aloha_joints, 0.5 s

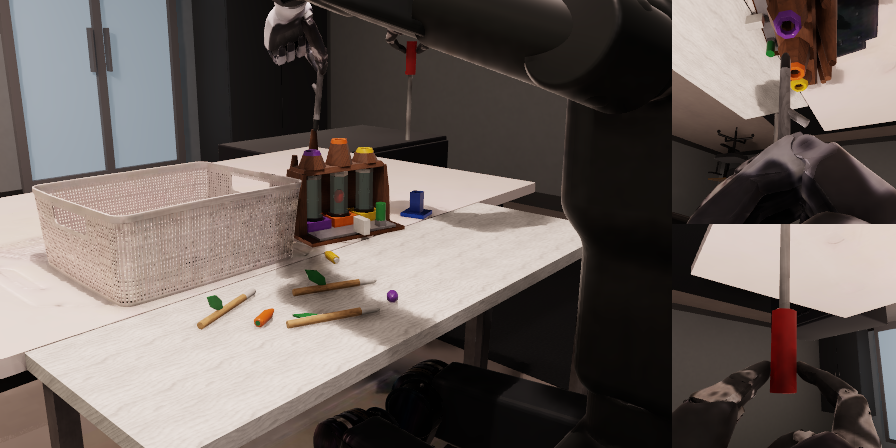R joints -95 -52 72 -13 -51 12 68, 529 -198 328, 48 -62 -61, 79 61 0, 17, tips 6 97 169, 8 139 178, -12 101 122, -23 102 122, -37 101 124. L joints -106 15 -92 56 -40 9 -31, 608 -51 295, -27 -62 -74, 92 -38 -2, 9, tips 29 115 161, 30 151 165, 30 111 106, 50 114 101, 65 118 97. Camera -250 746 357, 69 -67 -28, -70 -72 0
[-1.853, 0.263, -1.598, 0.983, -0.706, 0.158, -0.534, 0.09, 0.029, 0.115, 0.161, 0.030, 0.151, 0.165, 0.030, 0.111, 0.106, 0.050, 0.114, 0.101, 0.065, 0.118, 0.097, -1.663, -0.913, 1.263, -0.230, -0.884, 0.216, 1.188, 0.18, 0.006, 0.097, 0.169, 0.008, 0.139, 0.178, -0.012, 0.101, 0.122, -0.023, 0.102, 0.122, -0.037, 0.101, 0.124]

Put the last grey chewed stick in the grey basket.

[-1.850, 0.378, -1.659, 0.932, -0.633, 0.076, -0.554, 0.00, 0.029, 0.115, 0.161, 0.030, 0.151, 0.165, 0.030, 0.111, 0.106, 0.050, 0.114, 0.101, 0.065, 0.118, 0.097, -1.688, -0.918, 1.303, -0.230, -0.866, 0.242, 1.168, 0.00, 0.006, 0.097, 0.169, 0.008, 0.138, 0.178, -0.012, 0.101, 0.122, -0.023, 0.102, 0.122, -0.037, 0.101, 0.124]
